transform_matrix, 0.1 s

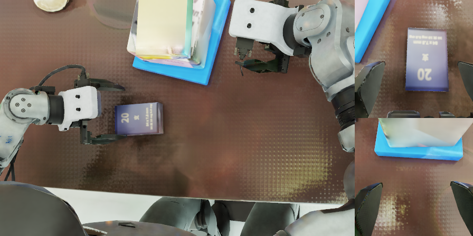R 332 -108 88, 11 68 -73, 99 -16 1, 70. L 212 125 54, 6 -66 -75, -99 -12 3, 81. Camera 149 -198 721, 8 30 -95, 7 -95 -30
right matrix: 0.110 0.987 0.114 0.332 0.719 -0.158 0.676 -0.108 0.686 0.007 -0.728 0.088; gripper: 0.070
left matrix: 0.110 -0.992 0.060 0.212 -0.741 -0.122 -0.661 0.125 0.663 0.028 -0.748 0.054; gripper: 0.081

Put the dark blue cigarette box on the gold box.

right matrix: 0.119 0.986 0.117 0.331 0.717 -0.167 0.676 -0.112 0.686 0.003 -0.727 0.090; gripper: 0.069
left matrix: 0.096 -0.993 0.072 0.211 -0.746 -0.120 -0.656 0.126 0.659 0.009 -0.752 0.055; gripper: 0.082
